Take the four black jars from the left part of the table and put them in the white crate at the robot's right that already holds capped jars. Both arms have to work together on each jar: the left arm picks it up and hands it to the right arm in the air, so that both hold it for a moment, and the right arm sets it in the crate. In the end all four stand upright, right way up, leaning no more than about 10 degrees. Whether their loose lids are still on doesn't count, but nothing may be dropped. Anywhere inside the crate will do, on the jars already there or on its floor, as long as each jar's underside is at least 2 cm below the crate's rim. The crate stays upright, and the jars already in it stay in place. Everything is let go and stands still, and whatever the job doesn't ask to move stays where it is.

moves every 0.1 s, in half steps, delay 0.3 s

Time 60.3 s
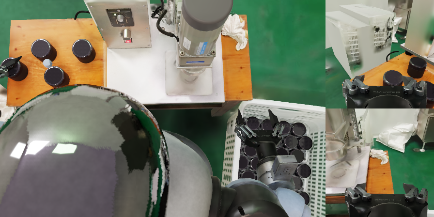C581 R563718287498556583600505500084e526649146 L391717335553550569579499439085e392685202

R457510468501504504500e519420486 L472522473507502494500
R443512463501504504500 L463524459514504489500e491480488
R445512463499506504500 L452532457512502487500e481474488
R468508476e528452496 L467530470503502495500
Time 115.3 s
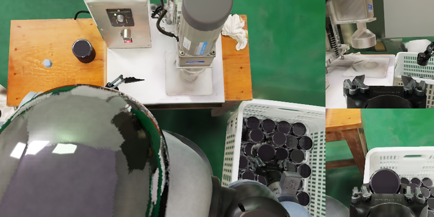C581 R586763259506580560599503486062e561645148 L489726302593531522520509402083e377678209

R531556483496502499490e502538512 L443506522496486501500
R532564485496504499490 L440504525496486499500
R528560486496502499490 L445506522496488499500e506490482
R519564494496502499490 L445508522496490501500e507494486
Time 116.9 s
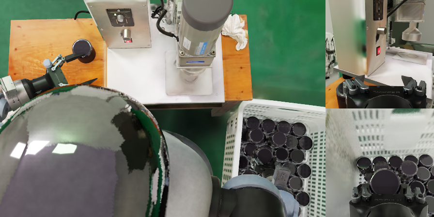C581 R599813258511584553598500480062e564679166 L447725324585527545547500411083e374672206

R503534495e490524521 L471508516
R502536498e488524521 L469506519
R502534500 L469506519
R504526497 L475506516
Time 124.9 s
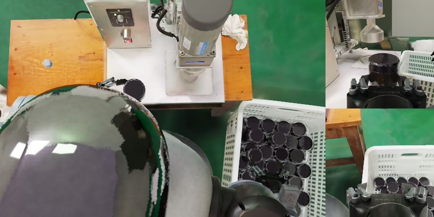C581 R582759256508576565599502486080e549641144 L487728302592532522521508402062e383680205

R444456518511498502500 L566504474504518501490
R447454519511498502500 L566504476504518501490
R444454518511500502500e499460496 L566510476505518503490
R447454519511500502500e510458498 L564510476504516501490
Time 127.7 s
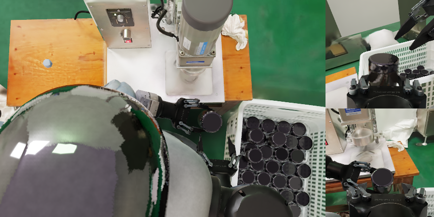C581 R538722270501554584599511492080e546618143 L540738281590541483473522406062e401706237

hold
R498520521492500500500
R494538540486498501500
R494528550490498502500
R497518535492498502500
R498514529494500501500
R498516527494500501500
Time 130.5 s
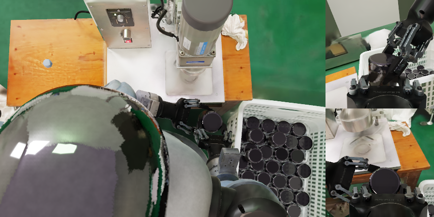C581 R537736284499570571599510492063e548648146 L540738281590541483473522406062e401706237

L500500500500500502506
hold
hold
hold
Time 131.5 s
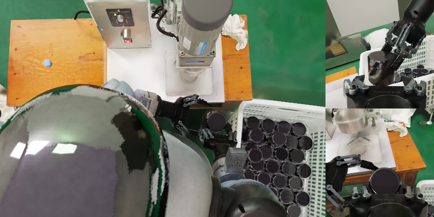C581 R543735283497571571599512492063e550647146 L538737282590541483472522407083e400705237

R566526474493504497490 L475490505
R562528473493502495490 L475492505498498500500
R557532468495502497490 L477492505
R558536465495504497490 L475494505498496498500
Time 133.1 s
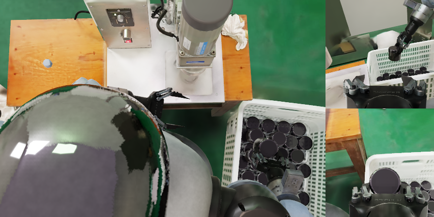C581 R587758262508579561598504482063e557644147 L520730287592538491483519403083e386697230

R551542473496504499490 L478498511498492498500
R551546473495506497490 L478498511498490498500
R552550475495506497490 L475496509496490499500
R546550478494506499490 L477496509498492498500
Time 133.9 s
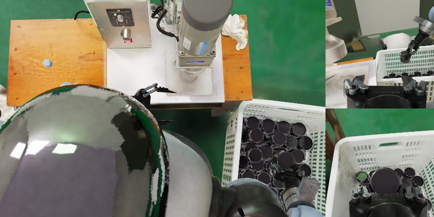C581 R607777253514582555597501474063e563655152 L511728292594535501495514401083e382691223

R534566497496508499490 L474494512498490498500
R530562498496508501490 L477494509498492498500
R531562502496508501490 L477494509496492499500
R531566504496506501490 L476494511496490499500
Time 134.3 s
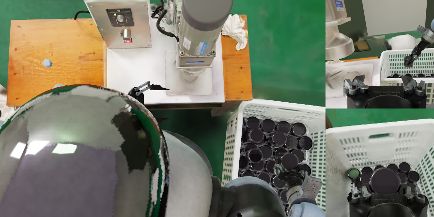C581 R614789253516583553595500470063e565664157 L507727294594534506501513401083e380688219

R528562504498506500490 L476496511498492498500
R525564501498506498490 L477494509498492498500
R520572500496506499490 L476494511498490498500
R516568499496504501490 L477494509498492498500
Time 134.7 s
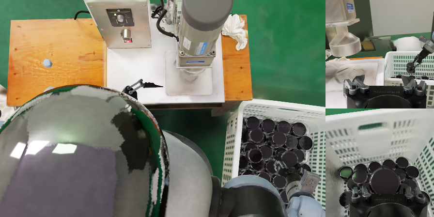C581 R619802254518584551594500466063e567674164 L502725296594533510507510401083e379685216

R516568497 L459488519495486497500
R513570495498504500490 L444480526493480495500
R509566492 L442482525493480497500e504466452
R507542492 L464490516496488499500e508480468
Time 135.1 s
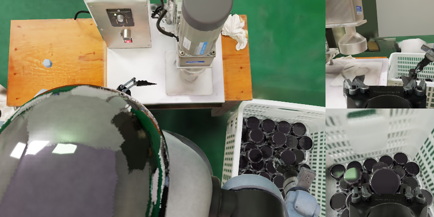C581 R622815256519584550593500464063e567683171 L496723299594530518516507402083e378681211

R507534492 L472490512497488496500
R503536495 L470490512497488496500
R501536494 L470492512498490498500
R500528492 L476492511498492498500
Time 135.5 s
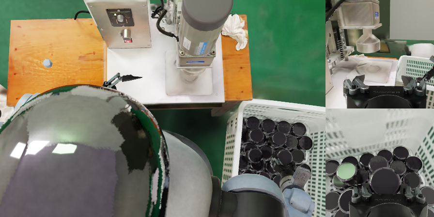C581 R623824256520584550593500463063e567689178 L489720303592529526526504403083e379676205

R503522493 L480492510498492498500
R503518495 L483494508498494498500
R503516493 L487496505
R503514493 L489498504500496500500
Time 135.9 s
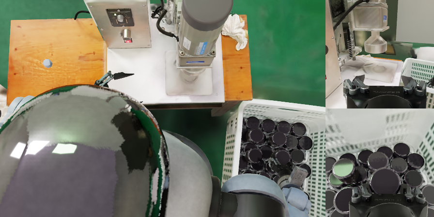C581 R623828256520585550593500463063e567691181 L485718305591528530531502405083e379674203

R501514494 L489498504500496500500
R501512496 L489496504498496498500
R501512496 L489496504498496498500
R501508496 L493500504
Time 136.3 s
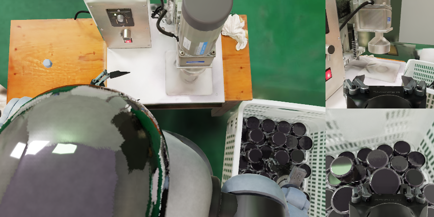C581 R623831255520585550593500463063e567693184 L482717306591528532533501406083e379673201

R501504496 L496500501
R501502496
R501502496
hold
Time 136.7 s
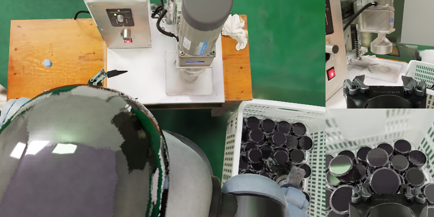C581 R623832255520585549593500463063e567694185 L481717306590527533534500406083e379672201

hold
hold
hold
R500514500
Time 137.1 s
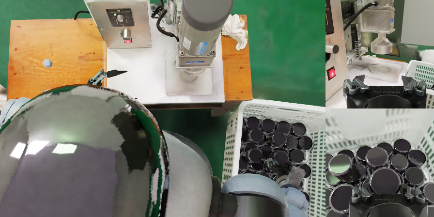C581 R623833255520585549593500463063e567695187 L481717306590528533535500406083e379672200

R500528500
R500536498
R501538494
R501532494
R499526494
R501516496
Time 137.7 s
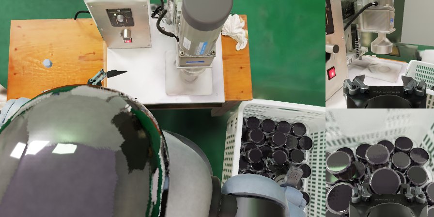C581 R623839255520585550593500463063e568698192 L481717306590528533535500406083e379672200

R502512498
R502506498498500500518
R500502498500500500518
R498502498500500500515
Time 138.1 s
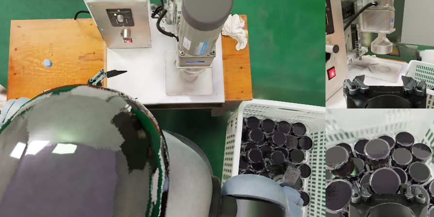C581 R623842255520585549593500463063e568700196 L481717306590528533535500406083e379672200

R499502496498500500505
hold
hold
R499502496
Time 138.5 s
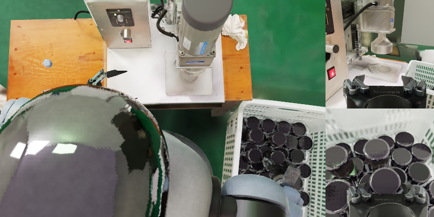C581 R623842255519585549593500463079e568700196 L481717306590528533535500406083e379672200

R497484484
R493466477
R491438469
R488416474
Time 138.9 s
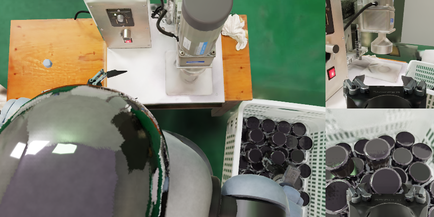C581 R622841254519585549593500463079e567697191 L481717306590528533535500406083e379672200

R492398483
R495388497
R497384505
R495388503e486434433
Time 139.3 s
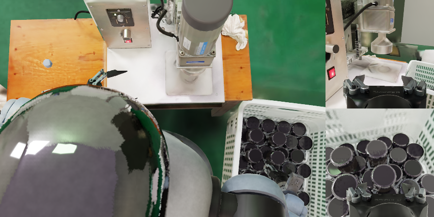C581 R620827247519586548593500462079e566688177 L481717306590528533535500406083e379672200

R496406501e485446450
R498422500
R496458501
R500486502
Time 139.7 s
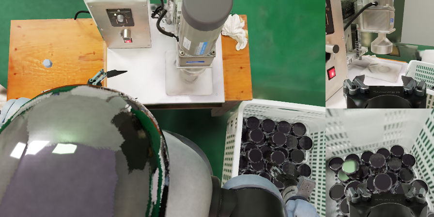C581 R620806247520585548593500463079e565676164 L481717306590528533535500406083e379672200

hold
hold
hold
hold
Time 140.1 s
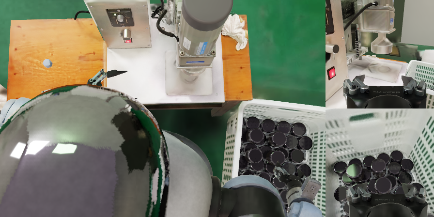C581 R619801247519585549593500463079e564672161 L481717306590528533535500406083e379672200

hold
hold
hold
hold
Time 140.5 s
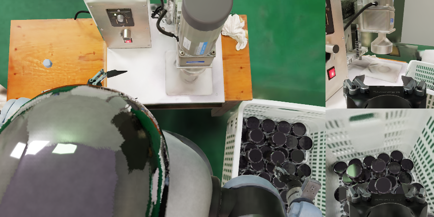C581 R619801247519585549593500463079e564672161 L481717306590528533535500406083e379672200

hold
hold
hold
hold
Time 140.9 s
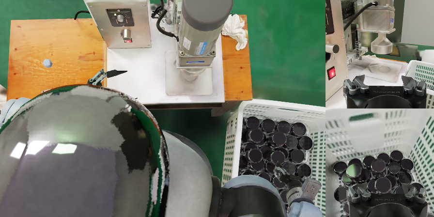C581 R620801247519585549593500463079e564672161 L481717306590528533535500406083e379672200

hold
hold
hold
hold
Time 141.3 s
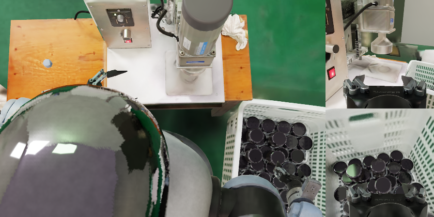C581 R620801247519585549593500463079e564672161 L481717306590528533535500406083e379672200

done
